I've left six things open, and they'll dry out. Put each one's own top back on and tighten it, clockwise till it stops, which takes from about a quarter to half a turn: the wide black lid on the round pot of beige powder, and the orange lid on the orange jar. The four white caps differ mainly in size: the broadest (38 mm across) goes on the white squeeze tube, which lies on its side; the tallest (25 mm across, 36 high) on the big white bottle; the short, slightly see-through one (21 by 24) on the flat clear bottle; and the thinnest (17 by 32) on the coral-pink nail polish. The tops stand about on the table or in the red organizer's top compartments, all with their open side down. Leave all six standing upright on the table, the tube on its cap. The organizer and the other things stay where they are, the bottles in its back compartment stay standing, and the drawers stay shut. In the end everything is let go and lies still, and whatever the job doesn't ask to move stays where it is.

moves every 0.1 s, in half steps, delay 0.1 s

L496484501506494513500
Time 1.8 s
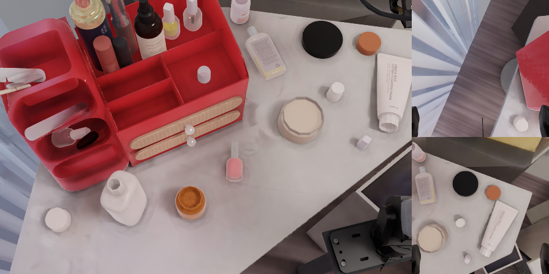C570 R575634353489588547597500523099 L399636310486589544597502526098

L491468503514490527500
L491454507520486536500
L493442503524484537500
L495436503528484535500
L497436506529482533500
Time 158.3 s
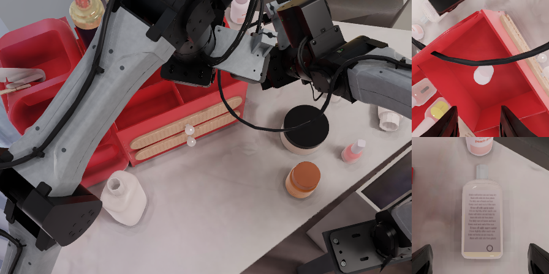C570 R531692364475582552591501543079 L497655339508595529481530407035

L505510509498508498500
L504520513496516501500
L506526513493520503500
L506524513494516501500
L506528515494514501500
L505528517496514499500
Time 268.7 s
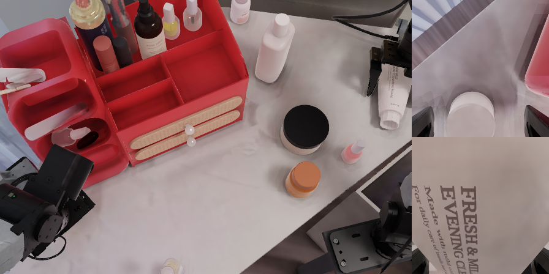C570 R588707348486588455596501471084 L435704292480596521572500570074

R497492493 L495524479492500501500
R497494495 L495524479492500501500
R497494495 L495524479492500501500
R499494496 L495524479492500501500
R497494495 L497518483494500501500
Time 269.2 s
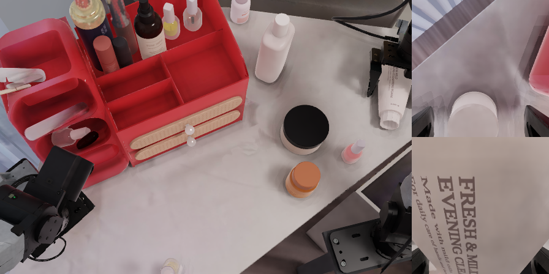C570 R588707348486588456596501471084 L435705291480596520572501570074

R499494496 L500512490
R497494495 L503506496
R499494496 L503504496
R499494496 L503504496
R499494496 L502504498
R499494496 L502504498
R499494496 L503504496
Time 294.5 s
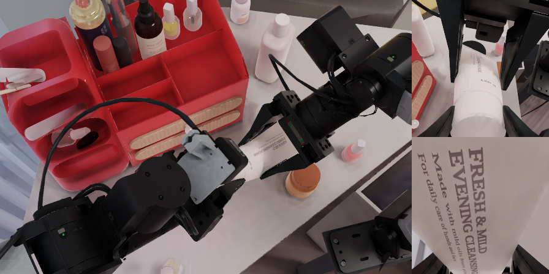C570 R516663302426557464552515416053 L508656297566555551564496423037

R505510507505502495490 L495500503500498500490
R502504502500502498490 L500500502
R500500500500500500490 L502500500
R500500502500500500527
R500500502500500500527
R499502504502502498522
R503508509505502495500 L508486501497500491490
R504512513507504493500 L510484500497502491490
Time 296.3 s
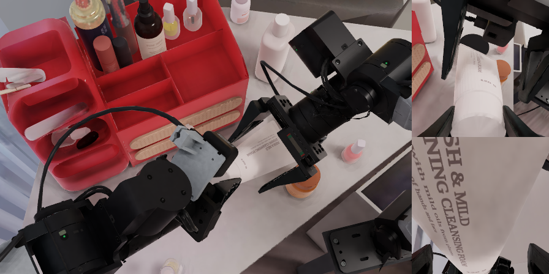C570 R514662300425552460553514417078 L507658297563558552572483432037

R506526515510506490500 L510484500494500489490
R507526515510506490500 L510484500494500489490
R507526515510506490500 L510484500494500489490
R507526515510506490500 L510484500494500489490
R507526515510506490500 L510484500494500489490
R507526515510506490500 L510484500494500489490
R507526515510506490500 L510484500495500491490
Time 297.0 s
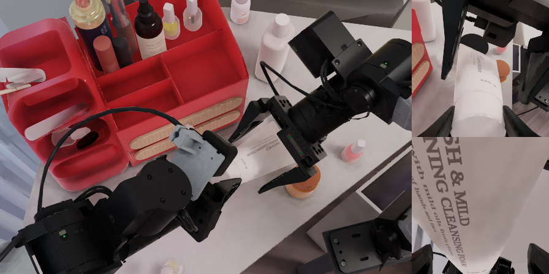C570 R514662300425552460553513416078 L507658297563558551571481433037

R508524514510506491500 L508486499497500493490
R506518511507504493500 L506486501
R505510509505504495500 L506486503
R503506509505502497500 L506486503
R503506507 L506486503
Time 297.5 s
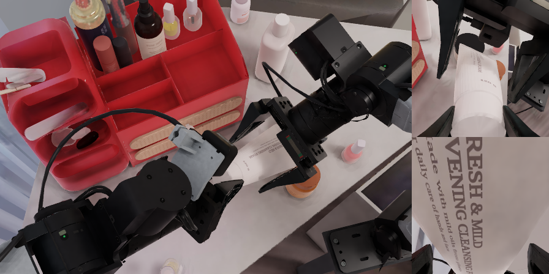C570 R514664301426556463553514416078 L508658296565558550571478433037

R503504507 L506486503
R503506507 L506486503
R503504507 L506486503
R503504507 L506486503
R503504507 L504488503
R503504507 L504494503
R503504507
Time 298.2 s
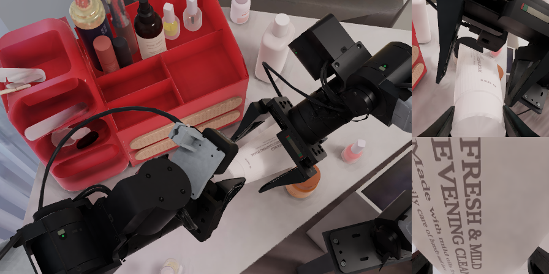C570 R514664301426556463553514416078 L508656296566556550571478433037

R501504506
R501502504
hold
hold
hold
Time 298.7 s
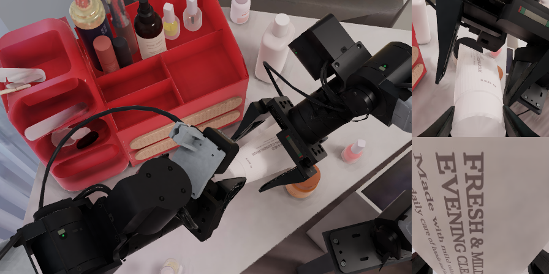C570 R514665301426557464552514416078 L509656297566556550571478433037

hold
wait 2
R500500502500500500460
R500500500500500500460
R500500500500500500460
R498500502500500500460
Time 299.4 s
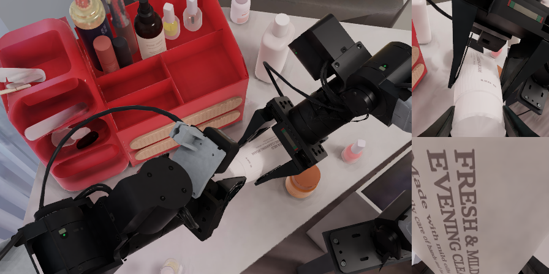C570 R515665301426557464552514416055 L509656297565556551571478433037

R498500502500500500460
R498500502500500500460
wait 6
L500500500500500500524
L500500500500500500524
L500500500500500500520
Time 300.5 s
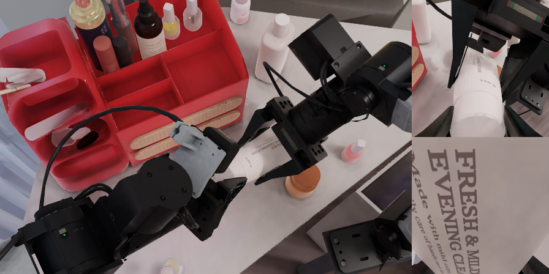C570 R515666301427558464552513416055 L509655297566555551571477433060

R500494500 L496508497
R498492498 L496512497
R498492498 L496512497
R498492498 L480498484
R498492498 L464486472
R509506516516500499490 L446470458
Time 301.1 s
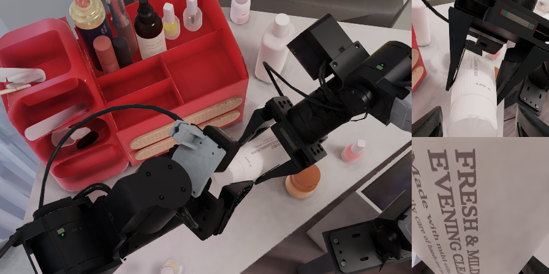C570 R515666302427558464552513416055 L508655296565556550571478433060

R519518532531500495490 L441454455
R519516532531500497490 L459466467
R526522539538500494490 L478482484
R535528545544498491490 L491500494
R543534554549498484490 L493510495
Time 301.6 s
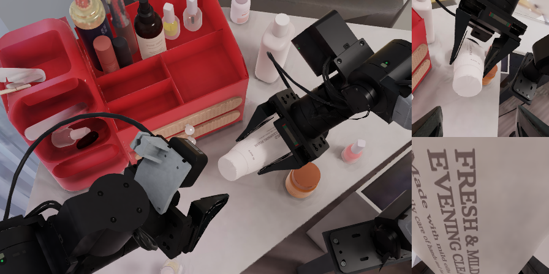C570 R517669307429565474553525419055 L500648290567554550570476433060

R549538557552496481490 L493508495
R553536560555496477490 L493508495
R559534561555494475490 L492508497
R563530561553494473490 L492508497
R564530562552494470490 L492508497
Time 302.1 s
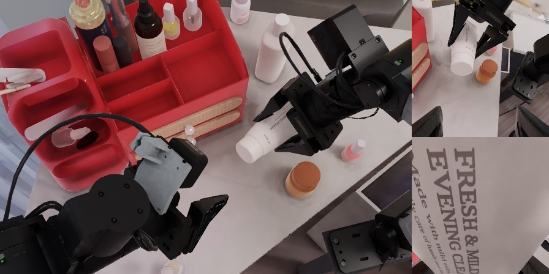C570 R526675320439579498558543431055 L500648290567555550570476433060

R569524560552496468490 L492508497
R571520561550496466490 L492508497
R574514563551498464490 L494506497
R574510563549500462490 L496504497
R576502564547504461490 L496504497
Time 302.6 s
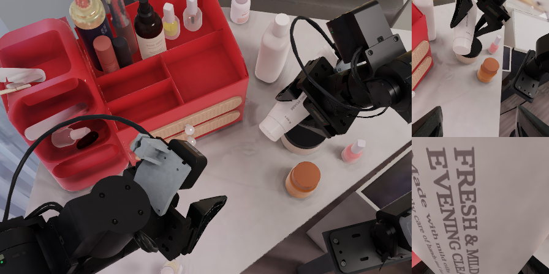C570 R535678331451585520566551445055 L500648290566556551571477433060

R578494566547506461490 L498506498
R578492568547510461490 L498506500
R578492566546512459490 L498506500
R578498564540514454490 L498506500
R579500562539516452490 L498506500
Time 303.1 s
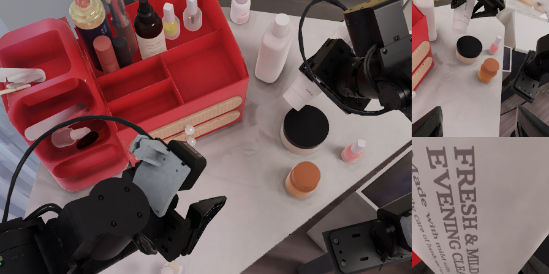C570 R546676345469583547574552458055 L500648290566555551571478433060

R577512560533516449490 L498506500
R575524558528518446490 L498506500
R574536553524518443490 L498506500
R575536549524520441490 L500506500
R576534541522522441490 L500506500
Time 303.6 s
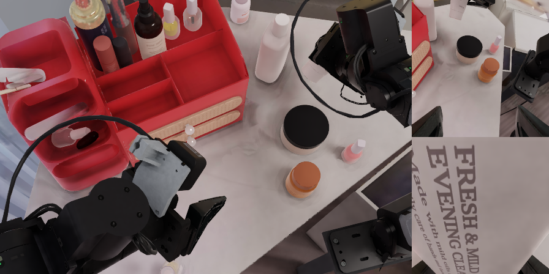C570 R556678360497573569584539462055 L499648290566555551571478433060

R579530536520524441490 L500506500
R582524528520526441490 L500506500
R585520523518528440490 L500506500
R587518511516528442490 L500506500
R583514500511528447490 L500506500
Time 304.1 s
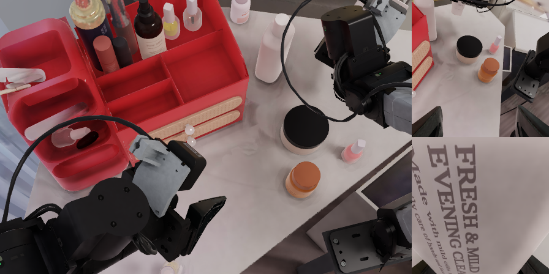C570 R566683369525557578588521456055 L499648290566555551571478433060

R574512492508526455490 L500506500
R565512489506524465490 L500506500
R555514487503520470490 L500506500
R549516484500518476490 L500506500
R543514485499516480490 L500506500
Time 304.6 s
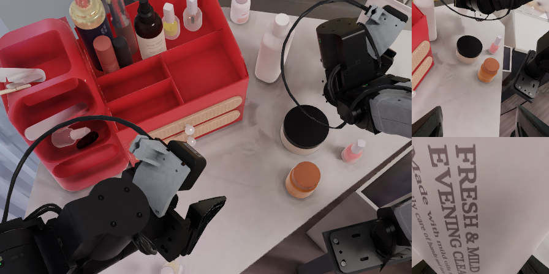C570 R573686369540548578586509450055 L499648290566556551571478433060

R539514486501516482490 L500506500
R537514486501516482490
R537514486501516484490
R535510486500514486490
R531504487500512488490
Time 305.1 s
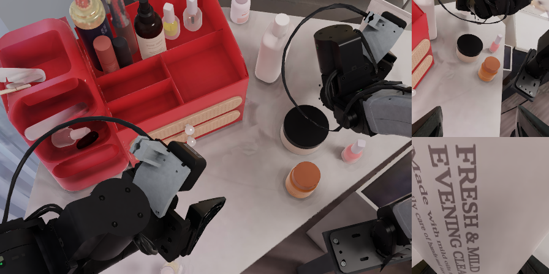C570 R576689369546544577585505447055 L499649290565556551571478433060

R529502487500510490490
R525500486500508490490
R525500486499508492490
R524500488497510491490
R522498490499510492490
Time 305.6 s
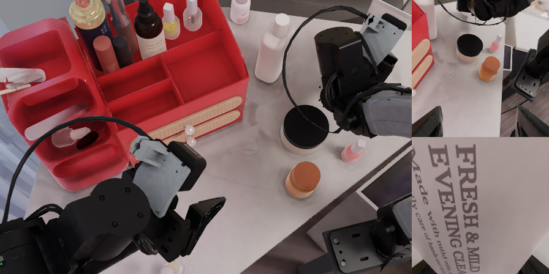C570 R577689369547543577584504446055 L499649290565556551571478433060

R522498490499510492490
R522496490501510494490
R522496492501508494490
R520498491501508494490
R520498489499508494490
R520498489499508494490
R520498491501508494490
R520498491501508494490
R520498489499508494490
R520498489499508494490
R515504493501506494490
R511510494501506494490
R509518493499504494490
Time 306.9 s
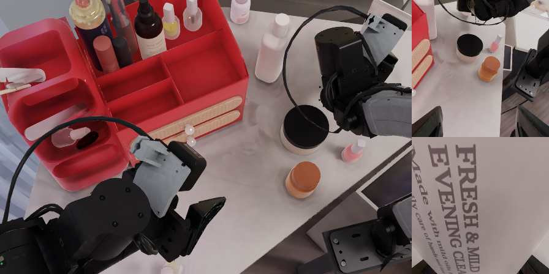C570 R577689369547543577584504446055 L499649290565556551571478433060

R512516490497504491490
R510514490497504491490
R508514491497502493490
R506516491497502493490
R506516491499502494490
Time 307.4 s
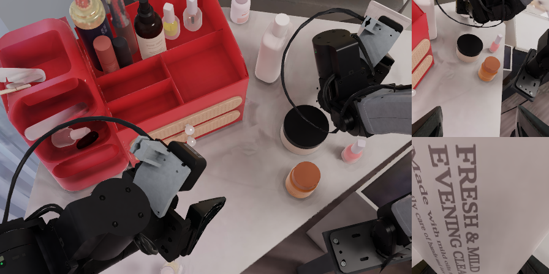C570 R576692370547543577584504446055 L499649290565556551571478433060

R506512491499502494490
R506508489497502493490
R506506487497502493490
R506506487497502493490
R506506487497502493490
R506506487497502493490
R506506487497502493490
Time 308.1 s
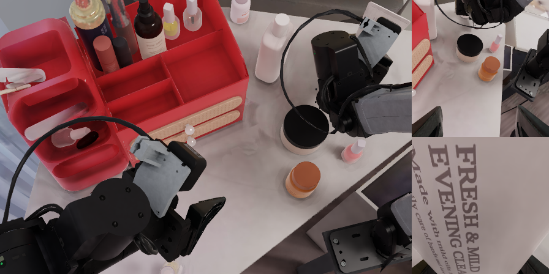C570 R576693370547542578584504447055 L499649290565556551571478433060

R508506489497502493490
R508506491
R505504493
R505504495
R503504496
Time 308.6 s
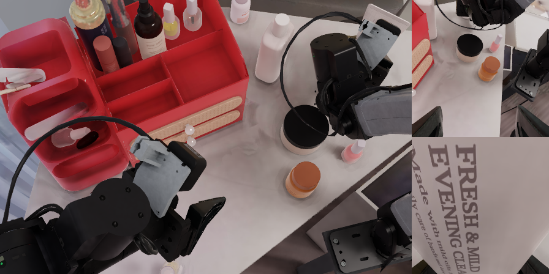C570 R577693369549541577584502446055 L499649290565556551571478433060

R503504496
R503504496
R503504496
R503504496
R503504496
R503504496
R503504496
R503504496
R502504498
R500504498
R500504498
hold
hold
R500504498
R500504498
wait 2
R500504500498500500526
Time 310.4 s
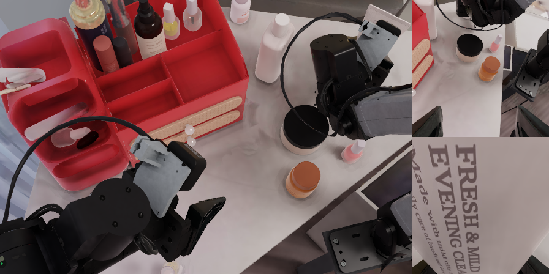C570 R577693369549541577584501446055 L499649290565556551571478433060

R500504500498500500526
R500502500500500502522
R497494506
R497490508
R497490508
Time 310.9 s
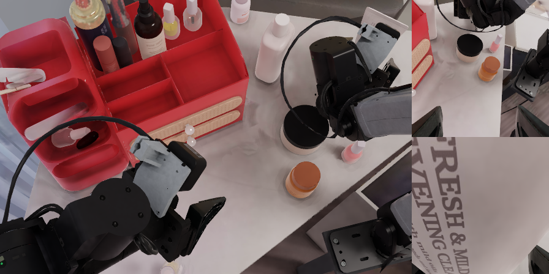C570 R577695368550542576584498446079 L499649290565556551571478433060

R482482489
R466472472503500505500
R459454465511502508500
R462440473522508514500
R468440484526510515500
R476444500528510517500
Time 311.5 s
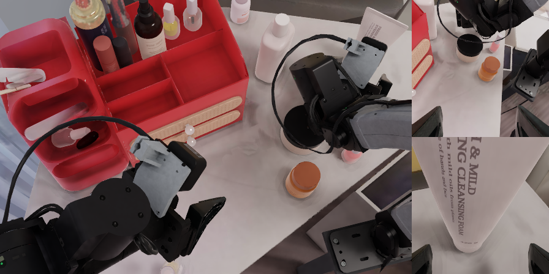C570 R572695357549547573586488450079 L499649290565556551571478433060

R476420508530510517500
R477400506526508517500
R475408514528508517500
R478428525529508519500
R484452522522506516500
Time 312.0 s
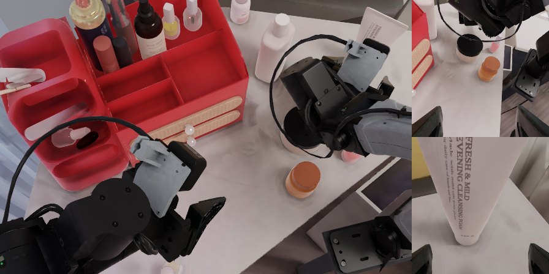C570 R570687354550545574585491448079 L499649290565556551571478433060

R487460518518506513500
R486460520518504513500
R486460522518504513500
R486460522518504513500
R486460522518504513500
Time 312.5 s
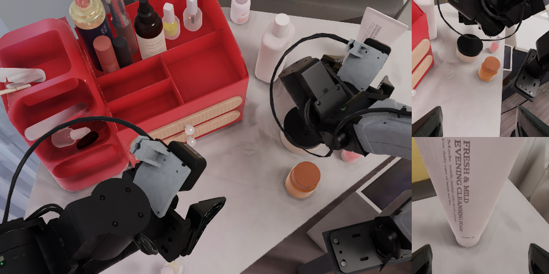C570 R570688354551545574585491447079 L499649290565556551571478433060

R486460522518504513500
R486460522518504513500
R486460522518504513500
R489464518516504511500
R494476511511502506500
R497488504506502503500
R500494502
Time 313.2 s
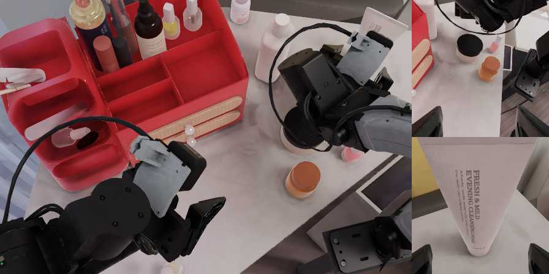C570 R569683357549542576584499446079 L499649290565556551571478433060

R498494502
R498494502
R498494502
R498496502
R498496502
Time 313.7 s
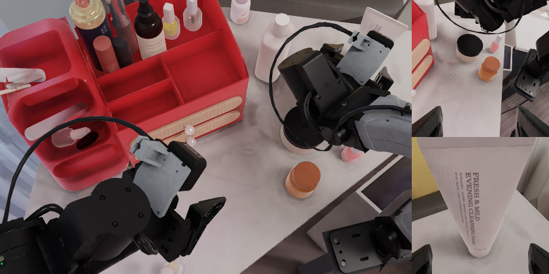C570 R569683357550541576584500445079 L499649290565556551571478433060

R498496502
R498496502
R498496502
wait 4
L480490484498504512500
L463482467496510526500
